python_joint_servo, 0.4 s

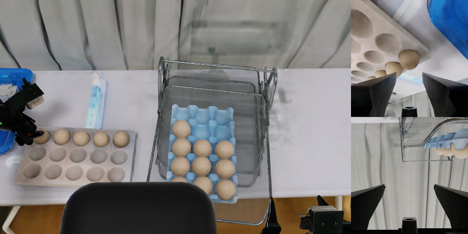R joints 2 4 1 0 1 2, 250 -247 243, 99 2 -12, -2 100 1, 86. L joints 16 143 117 -46 30 63, 538 319 76, 33 -42 -85, 77 64 -1, 46. Camera -7 -5 856, 59 -4 -80, -3 -100 3
right.servo_j([0.043, 0.066, 0.012, 0.000, 0.018, 0.033])
right.gripper.move(0.086)
left.servo_j([0.278, 2.501, 2.048, -0.802, 0.531, 1.092])
left.gripper.move(0.046)

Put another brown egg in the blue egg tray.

left.servo_j([0.275, 2.537, 2.011, -0.731, 0.531, 1.089])
left.gripper.move(0.054)
